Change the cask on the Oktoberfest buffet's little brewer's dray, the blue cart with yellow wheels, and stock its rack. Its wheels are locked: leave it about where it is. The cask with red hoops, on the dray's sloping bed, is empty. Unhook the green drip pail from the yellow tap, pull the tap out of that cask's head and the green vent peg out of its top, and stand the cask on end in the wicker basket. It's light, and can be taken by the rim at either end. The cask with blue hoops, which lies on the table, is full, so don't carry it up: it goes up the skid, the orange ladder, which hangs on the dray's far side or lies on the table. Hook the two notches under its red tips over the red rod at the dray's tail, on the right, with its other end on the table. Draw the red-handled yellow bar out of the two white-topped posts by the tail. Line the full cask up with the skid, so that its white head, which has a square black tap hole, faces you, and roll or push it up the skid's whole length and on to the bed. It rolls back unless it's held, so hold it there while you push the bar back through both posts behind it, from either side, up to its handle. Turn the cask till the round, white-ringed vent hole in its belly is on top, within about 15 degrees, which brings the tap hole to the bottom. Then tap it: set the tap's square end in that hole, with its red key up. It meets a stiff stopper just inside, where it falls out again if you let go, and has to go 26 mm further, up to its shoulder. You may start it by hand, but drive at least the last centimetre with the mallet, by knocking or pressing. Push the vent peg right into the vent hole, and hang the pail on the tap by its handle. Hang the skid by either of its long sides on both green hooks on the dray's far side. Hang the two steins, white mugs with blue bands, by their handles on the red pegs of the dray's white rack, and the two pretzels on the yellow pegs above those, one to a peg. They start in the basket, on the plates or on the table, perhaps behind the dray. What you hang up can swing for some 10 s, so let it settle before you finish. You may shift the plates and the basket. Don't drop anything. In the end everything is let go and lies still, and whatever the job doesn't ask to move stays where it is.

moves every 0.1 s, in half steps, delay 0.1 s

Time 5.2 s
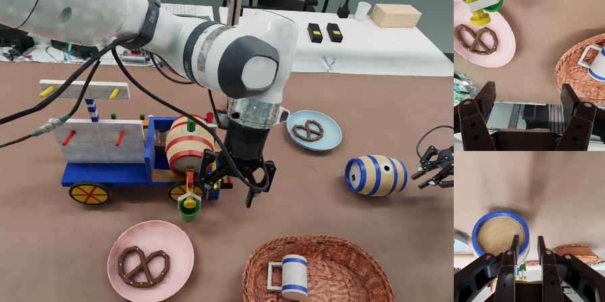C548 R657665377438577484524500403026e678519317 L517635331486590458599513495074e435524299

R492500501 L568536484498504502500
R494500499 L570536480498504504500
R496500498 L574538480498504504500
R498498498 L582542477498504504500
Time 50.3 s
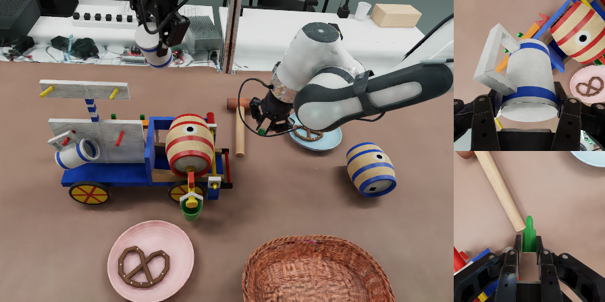C548 R546655410491597524589519459020e630536325 L471582387475596511567526431056e421516280

R545516512522492482490 L461486424508524519490
R543518510522490482490 L457488418508524519490
R545518516524490480490 L454492412508526521490
R550524523528490478490 L450494403506530523490
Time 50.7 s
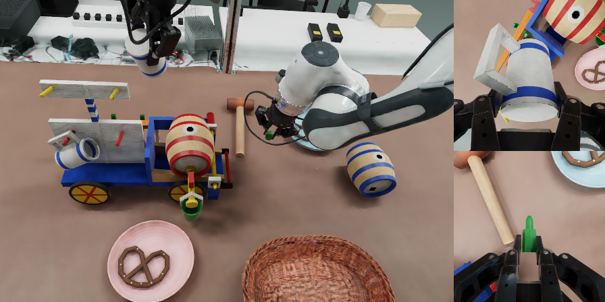C548 R553660411498594534593515465020e629536323 L469580376472595515557529423056e417515269

R538518519522492484490 L455494422506522521490
R538522521522492482490 L449502419506524521490
R540524528526490478490 L443510417504528522490
R543526532528492476490 L441518416502530524490
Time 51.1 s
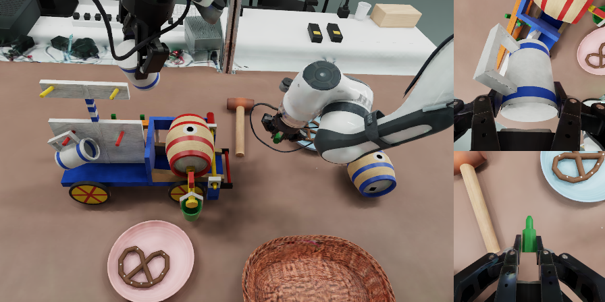C548 R559663412503591542595511470020e627537320 L467580367469593517546531417056e414515261

R543530532532492475490 L437534416502532524490
R545532532532492475490 L435546418502532524490
R539528534532492475490 L436550428502532524490
R529534531526492480490 L437562444502530522490
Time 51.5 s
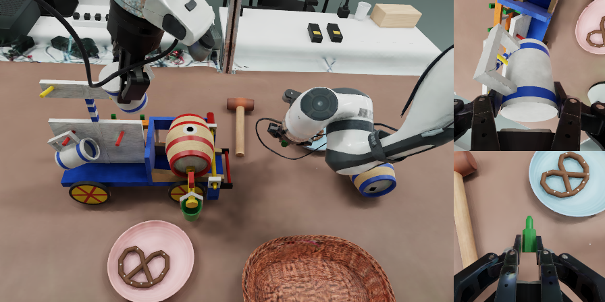C548 R568670413512583555597504474020e621540316 L461587354463591519528530409056e409517252

R517538530522494484490 L439572460502530520490
R511542531519494488490 L439582468502530518490
R503526530515496491490 L448562479505524514490
R497522532513496493490 L449564485505522512490
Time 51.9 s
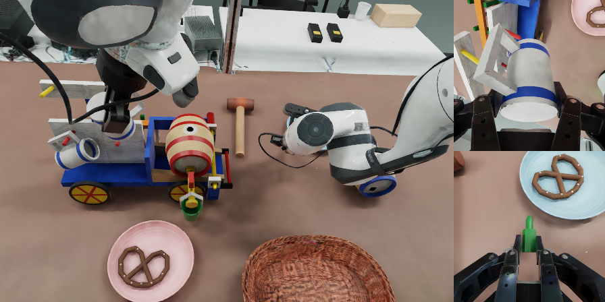C548 R571678413515580558597501475020e616545314 L456599349460589520515528405056e406518247

R489516531512496495490 L449566491505522512490
R485516533512496495490 L444578493503524512490
R483508533512496495490 L452560496503520510490
R483506535512496495490 L450564496501520510490
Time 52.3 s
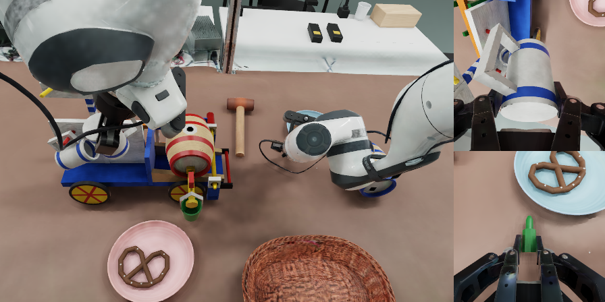C548 R572682413515580558597500475020e614547314 L453609349458588521506526404056e404519246

R481502534510496495490 L452568496501522512490
R481500534510496495490 L450578498501524512490
R483500533510496495490 L456562496503520510490
R485500531510496495490 L461560509503518510490
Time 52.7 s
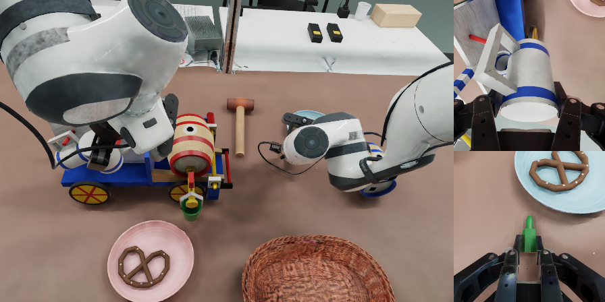C548 R571683413515579559597500475020e612549314 L448620348457587523496524403056e404518247

R485500529510496495490 L466552519503516508490
R487500529510496495490 L470548525501514508490
R487500529510496495490 L470546525501512508490
R487500529510496495490 L472538524501510508490
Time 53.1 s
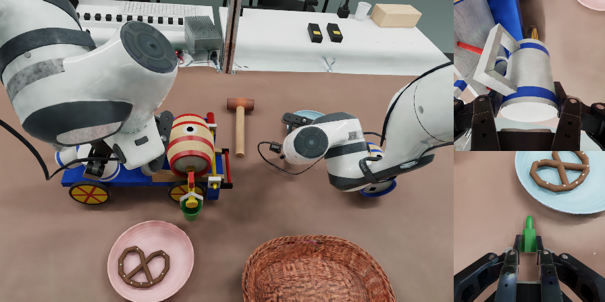C548 R571683414515579559597500475020e612549314 L446626350457587525491523403056e405518249

R487500529510496495490 L476528526501508506490
R487500529510496495490 L478520526503506506490
R488500527508496497490 L478514526503504506490
R490498519506498497490 L480510526503504506490
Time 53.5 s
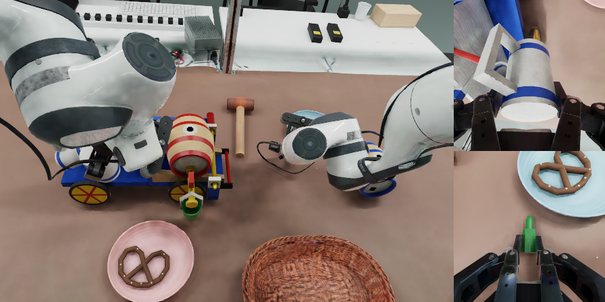C548 R570683416515577561597500476020e611550314 L445629353457587525490522403056e407517253

R493498509 L481508528504504504490
R498498504 L483506531504504504490
L484506527504504504490
L484504521503504506490
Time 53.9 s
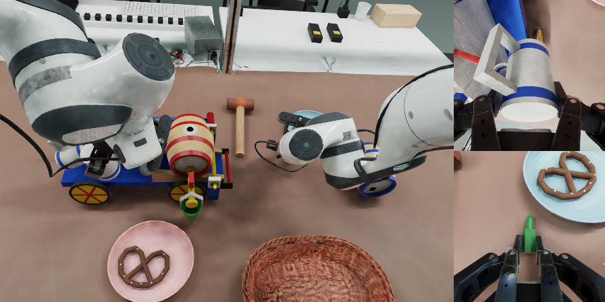C548 R569683417515577563597500477020e610552314 L445631355457587524490522403056e408516255

L484502517503504506490
L485500513503504506490
L485498513506504505490
L485498511506504505490
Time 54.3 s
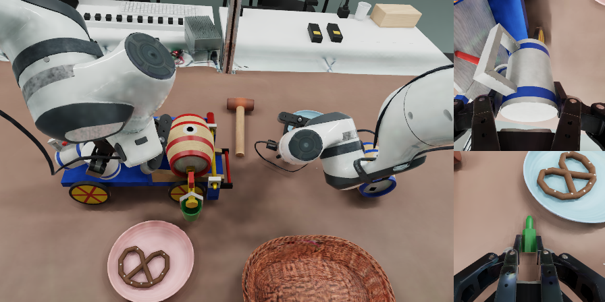C548 R569683417515576563597500477020e610552314 L445631356457587524490522403056e409516256

L485498511506504505490
L483498511506504505490
L483498511506504505490
L483498511506504505490
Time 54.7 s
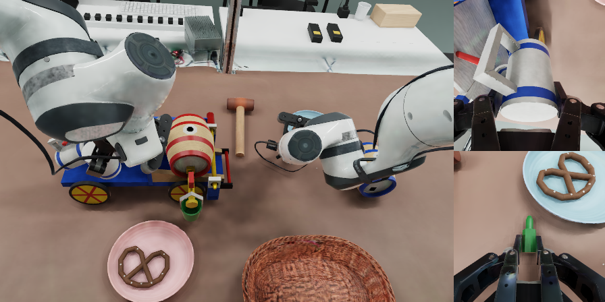C548 R570683417516576563597499477020e610552314 L445631356457587525489522403056e409516256

L483498509505504507490
L483498509503504506490
L486500505504502504490
L488500503
L488500503
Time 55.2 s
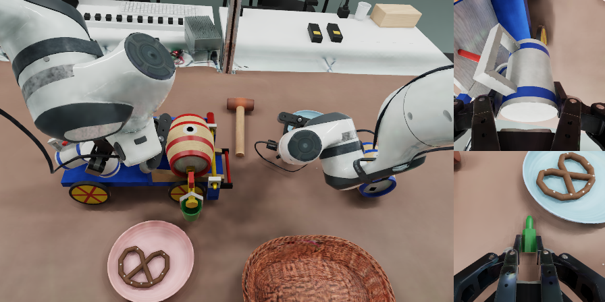C548 R570683417516576563597499477020e610552314 L444631357456586525489523403056e409516256

L488500503
L488500503
L490502501
L494502499
L498502498
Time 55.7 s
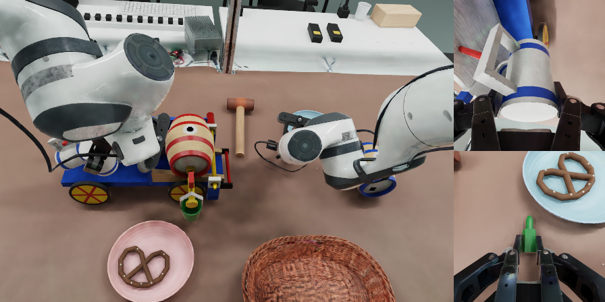C548 R570683417516576563597499477020e610552314 L443631357456586526488523403056e409516256

hold
hold
hold
hold
hold
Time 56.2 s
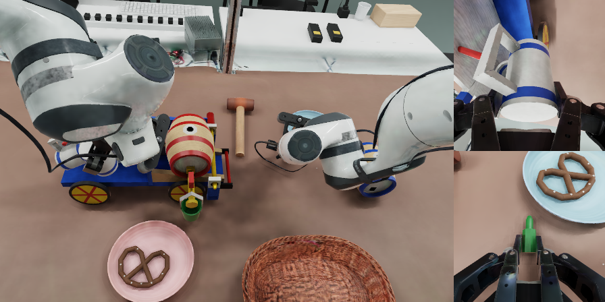C548 R570683417516576563597499477020e610552314 L443631357455586526487523404056e409516256

hold
hold
hold
hold
R500498498500500500516 L495502512502500498490
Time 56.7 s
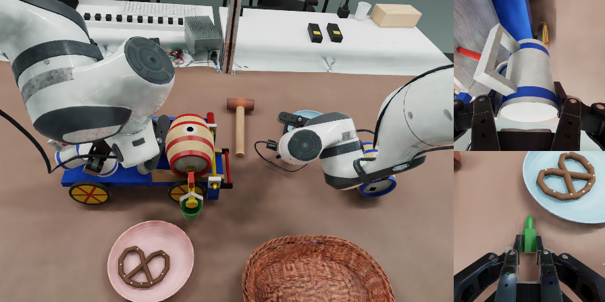C548 R569683417515576563597499477020e610552314 L443631357455585526487523404056e409516256

R500498498500500500516 L492506527504502498490
R502498498500500500516 L491510537
R502498500500500500509 L492516541
R501484492 L496522544
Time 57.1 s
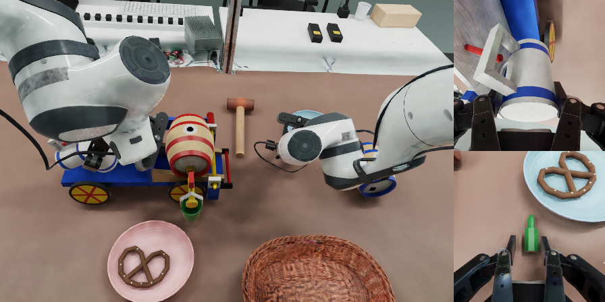C548 R569683417515576563597499477036e610552314 L442631361456585530486526405056e410516257

R500472482 L500526546
R498462474 L502526542
R499458470 L503524536
R505460466 L503522528
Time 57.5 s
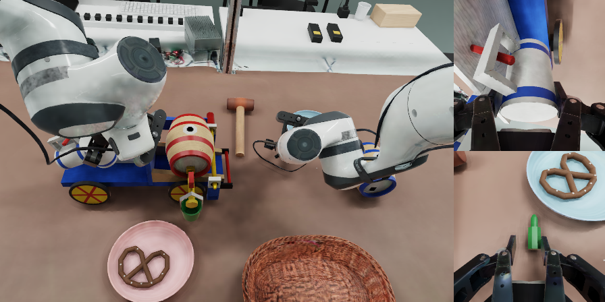C548 R567680416514576563597500477036e611550313 L441634366456585530485526405056e412515260

R509466467 L504518524
R512476473 L504512518
R514480475 L503512516
R514482477 L501512514
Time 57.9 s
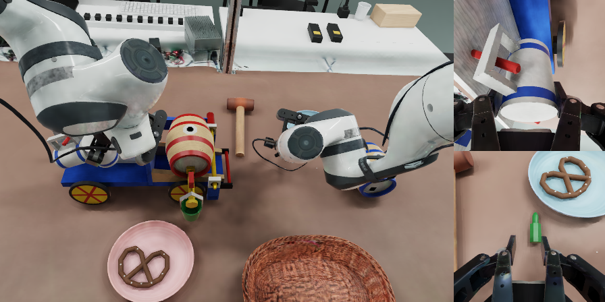C548 R566676413514576563597501477036e613546312 L441636367456585530485526404056e413515263

R512482477 L499514514
R512480477 L497516512
R512482479 L499516512
R512486483 L499514510
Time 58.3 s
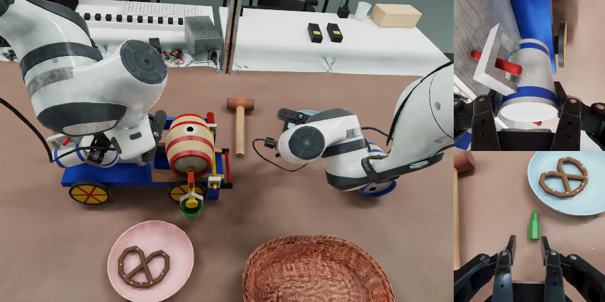C548 R566674411514576563597501477036e614545311 L440636368456585530485526405056e414515264

R513490487 L501512508
R515492489 L501510508
R515494489 L501508508
R513494489 L501508508
R513494491 L501508508
R513492491 L501508508
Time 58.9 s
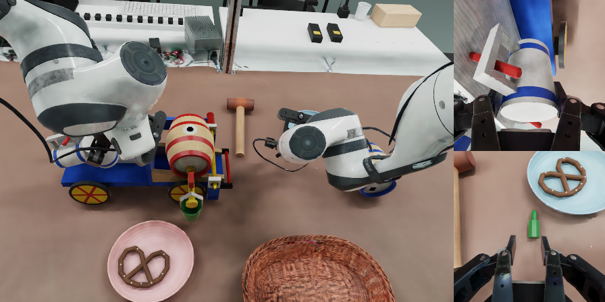C548 R566674411515576563597501476036e615544310 L440637368457585529486526404056e414515266

R513492491 L501506506
R513492491 L502502504
R513494491
R513494491
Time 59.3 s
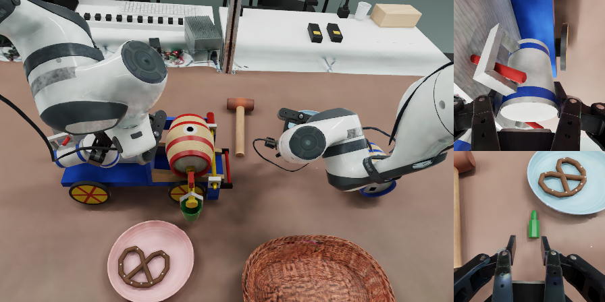C548 R566674410515577563597501476036e615544310 L440638369457586528487525404056e415515267

R511494491 L500496496
R511492493 L501496494
R510492495 L501496494
R508494497 L501496494
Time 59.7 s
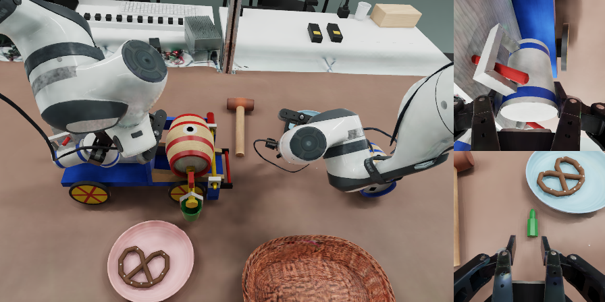C548 R567674410515577563597500476036e615544310 L440638369457586528487525404056e415515268

R508494499 L501496494
R506494501 L501496494
R506496501 L501496494
R506496501 L500496496
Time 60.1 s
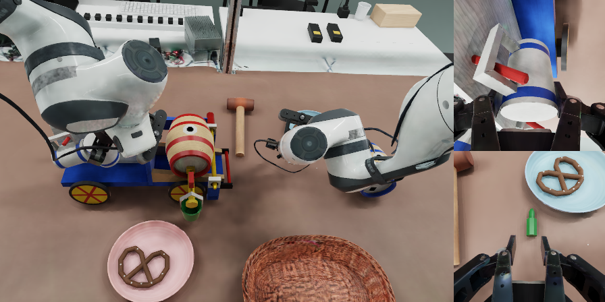C548 R567674409515577563597500476036e615543310 L440638369456585528487525404056e415515268

R506496501 L500498496
R506496501 L500498496
R506496501
R506496501
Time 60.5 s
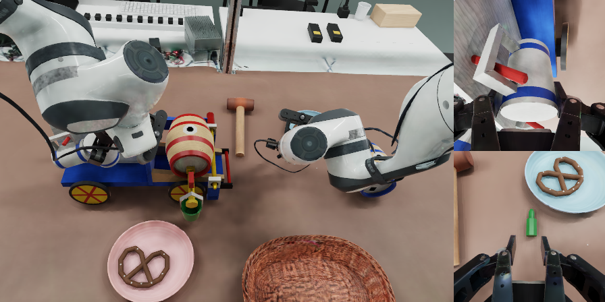C548 R567673409515576563597500476036e615543310 L440638369456585528487525404056e415515268

R504496498
hold
hold
hold
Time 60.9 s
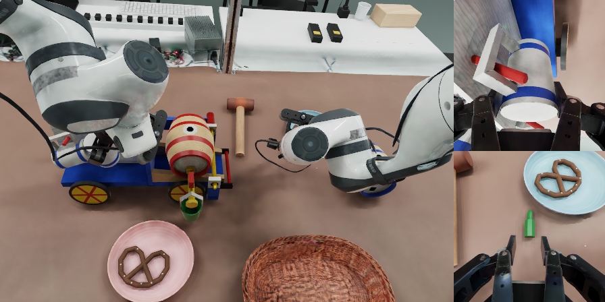C548 R568673409516576563597499477036e615543309 L440638369456585528487525404056e414515268

hold
hold
R503494508490500499493 L500498498500500500520
R509488517482498496493 L498498498500500500520
R515480529468498495493 L498500498500500500520
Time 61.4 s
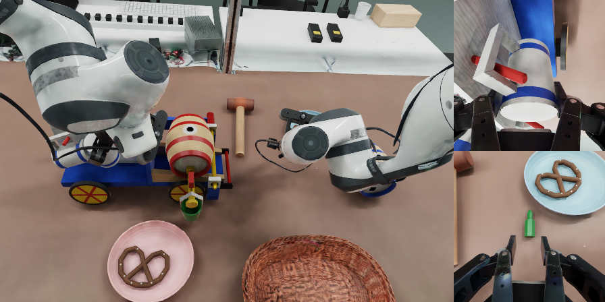C548 R568672410516577561597497478029e617542311 L440638369456585528486525404062e414515268

R521472540458498494500 L498500498500500500514
R521470552452496496500 L507480493
R521470560450494498500 L515460485
R522482566450494500500 L526438480
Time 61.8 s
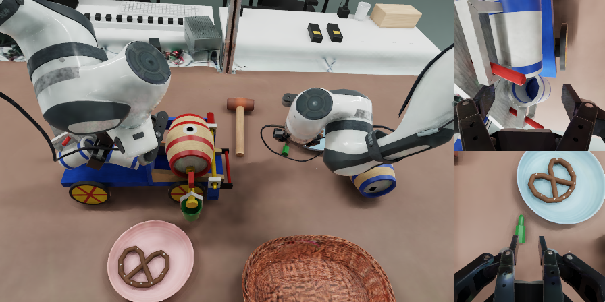C548 R574668415519588543598488482029e625539320 L441637368455585529486525404076e414515266

R524496568450492502500 L534424475
R528508573449492504500 L551430470495498490500
R529516577449490506500 L561444467490498481500
R533522581451488508500 L567474468485498471500
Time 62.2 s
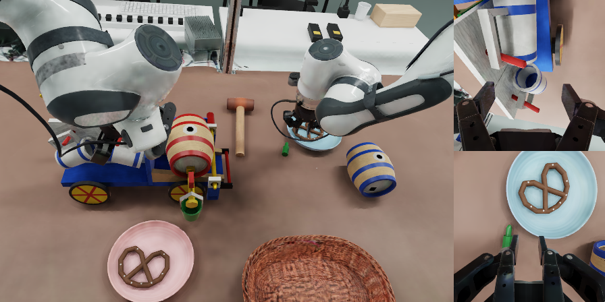C548 R582663424518596519598483492029e633538332 L448627364458586528489526404076e411515261

R535528585455488510500 L569498470481498464500
R522534572465492509500 L554510479483498468500
R524534570469492511500 L552520483483498466500
R526532567469490513500 L554526483485498465500
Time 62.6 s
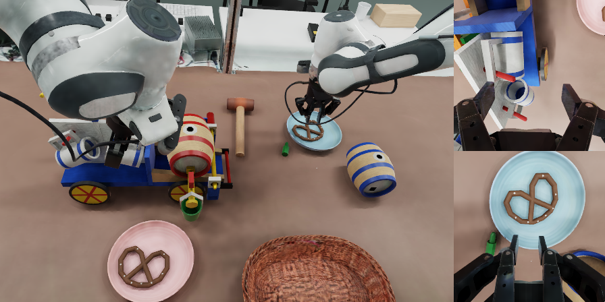C548 R591662434515599501599485503029e639542341 L457627359470593521495520402076e409516259

R526528565469490513500 L554528483485500467500
R536524573470488517500 L552530479487500467500
R541524580472488520500 L552532477487498465500
R543526582472486520500 L554530475487498465500
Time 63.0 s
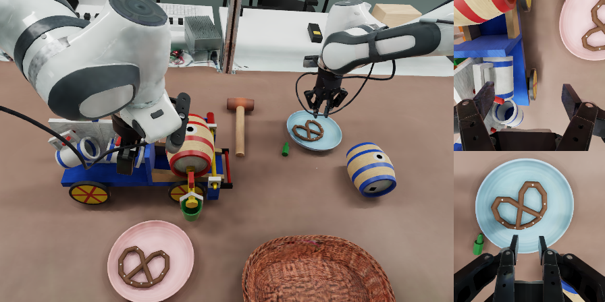C548 R601661442511599487598491515029e643549351 L466631354487598513500513401076e407516260

R543548578474488520500 L561530469486496459500
R538570574476488520500 L567528466486496453500
R515592552484494517500 L571532474487494449500
R497606534491498513500 L570534484487494449500
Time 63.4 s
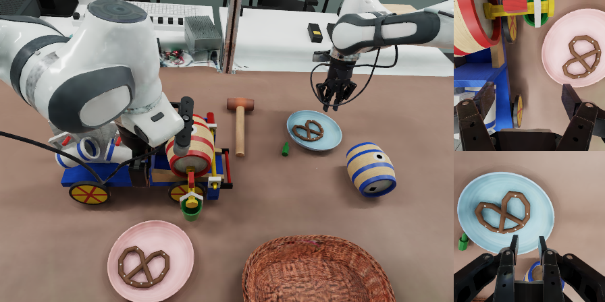C548 R609663449507597478597498523029e646556357 L475635348505600505505505400076e405516261

R484588519493502509500 L554544499492496459500
R477562514497504510500 L539550512495498471500
R476538518499506510500 L528554519498498482500
R482528520501506508500 L522552522499498486500
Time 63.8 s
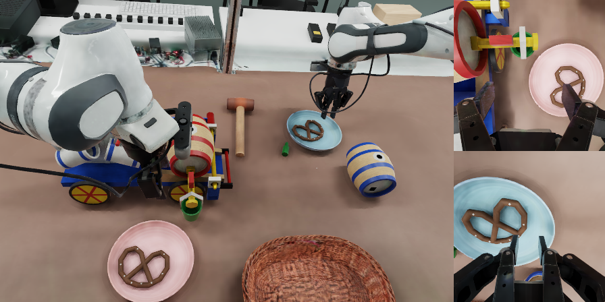C548 R609671449507597476597500525029e647561361 L482640346523597501507499400076e405515265

R484526519499506508500 L516538526501498490500
R486528517499506508500 L508534525503498494500
R487530515499506508500 L504528524
R487532515499508508500 L504526522
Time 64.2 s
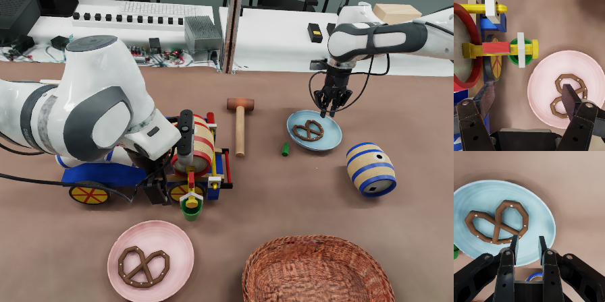C548 R609670450506597476597500525029e647562361 L484644346525597500507498400076e408515269

R487532513499508508500 L502528522
R487532513499508508500 L502530522
R487532513499508508500 L500530522
R487532515499508508500 L498526522
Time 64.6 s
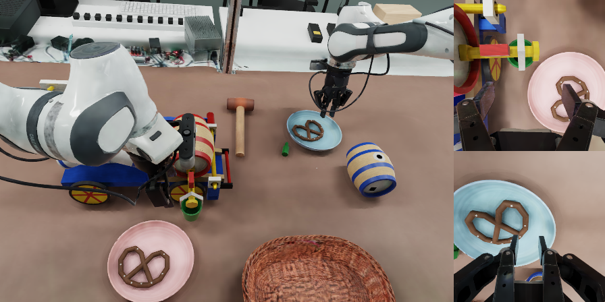C548 R609670450506597476597500525029e647562361 L485647346526597500507498400076e409515271

R487532515499508508500 L498520522
R491530515499506506500 L496514522
R493526515499506506500 L496512522
R493524515499506506500 L496510524
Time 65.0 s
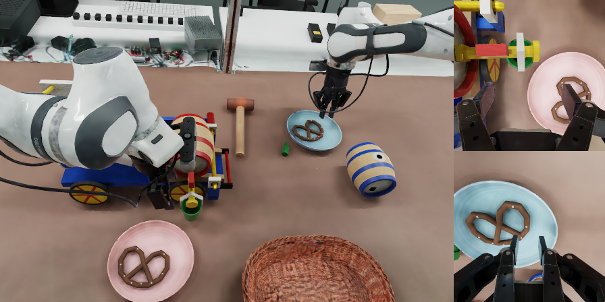C548 R608671450505597476597501524029e647562361 L485648346525597500507498400076e411515272

R493524515499506506500 L496510522
R491524515499506506500 L496510522
R491524513499506506500 L496510522
R493522513500504504500 L496510522
R493518511 L496510522
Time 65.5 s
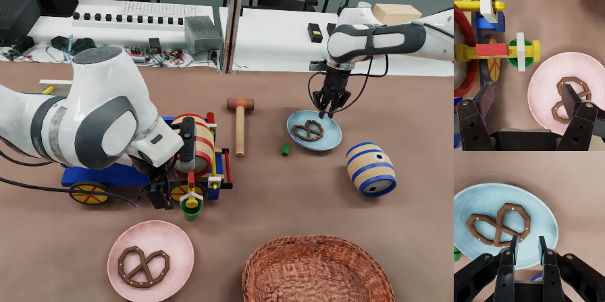C548 R608672450504597476597502523029e647563362 L485648346526597500507498400076e411515273

R493516509 L496510518
R493514509 L497508514
R495514510 L499504508
R495514510 L501500506
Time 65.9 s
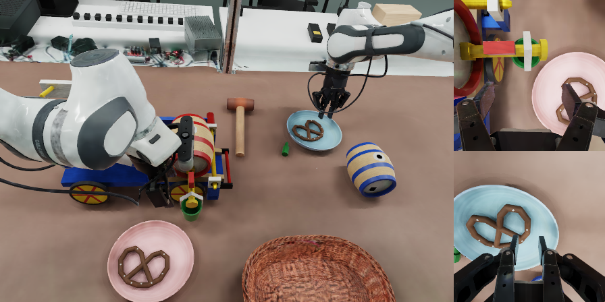C548 R608672451504597476597502524029e647564362 L485650348526596501508499400076e412515274

R495514508 L502496504
R495514508 L502496504
R495514508 L502496504
R495514508 L502496504
R495514508 L502496504
R495514508 L502496504
R495514508 L502496504
R497510506 L502496504
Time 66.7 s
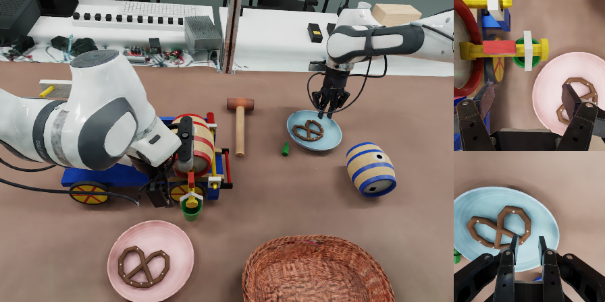C548 R608674451503597476597502523029e647564362 L485650348527596501508499400076e412515274

R498506504 L502498504
hold
R496498500
R496498500
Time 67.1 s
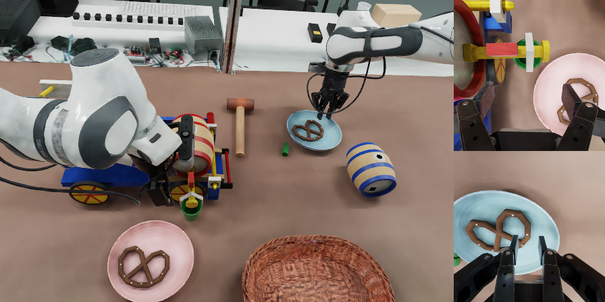C548 R607674452503597475597503523029e647566363 L485649349527596502508500400076e412515274

hold
hold
hold
R500512496 L498500500498500500460
R501524492 L498500498498500500460
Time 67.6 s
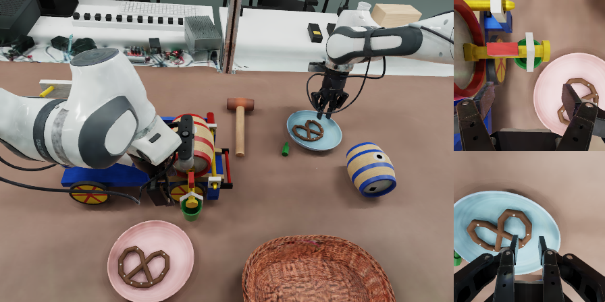C548 R607674452503597476597503523029e647566363 L485649349527596502508500400075e412515274

R501536488 L500500498498500500460
R503544484 L500500498498500500469
R504546482 L506514497500498498484
R504544480 L510528497502496496493
